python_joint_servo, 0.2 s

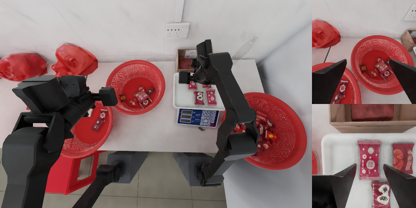R joints 5 123 112 -66 2 8, 471 -191 122, 24 -2 -97, -5 -100 1, 55. L joints 0 69 75 -45 -1 -1, 350 232 297, 77 1 -64, 2 -100 1, 86. Camera 183 -12 660, 28 5 -96, 2 -100 -5
right.servo_j([0.094, 2.148, 1.963, -1.149, 0.041, 0.136])
right.gripper.move(0.055)
left.servo_j([-0.006, 1.209, 1.303, -0.785, -0.011, -0.026])
left.gripper.move(0.086)

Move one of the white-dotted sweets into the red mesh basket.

right.servo_j([0.093, 2.147, 1.924, -1.104, 0.045, 0.142])
